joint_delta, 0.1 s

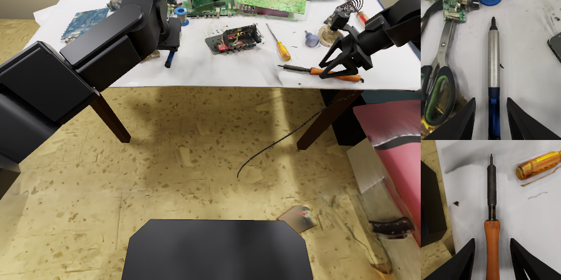R joints -59 42 48 -55 -65 71 64, 638 -282 21, 13 50 -85, 97 -24 1, 42. L joints 57 -24 -58 82 48 39 -70, 716 148 33, 56 -5 -83, -11 -99 -1, 38. Torso joints 220. Base. Camera 215 24 365, 50 0 -87, 1 -100 0

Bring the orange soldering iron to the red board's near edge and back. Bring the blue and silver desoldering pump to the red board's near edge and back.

R505497494505511502493499 L493500500496501498506500 B500500500
